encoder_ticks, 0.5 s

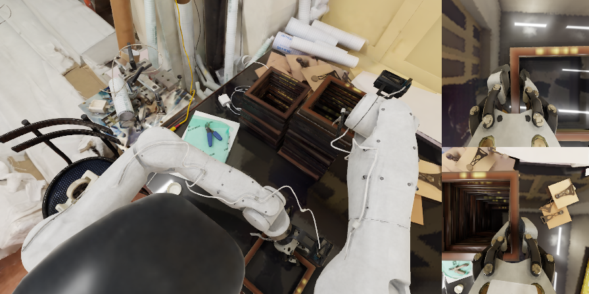R joints 44 -86 -46 -37 48 25 57, 698 -163 280, 67 -4 -74, -6 -100 0, 18. L joints -13 -88 14 -85 -1 -12 -32, 340 -222 25, -4 -67 -74, -100 6 0, 18. Camera 148 -67 836, 39 29 -87, 59 -80 0
2543,1066,1526,1633,2596,2332,2691,18,1899,1052,2212,1081,2031,1911,1680,18

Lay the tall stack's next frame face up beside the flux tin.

2562,1042,1522,1687,2592,2317,2750,0,1906,1059,2221,1093,2038,1891,1687,0
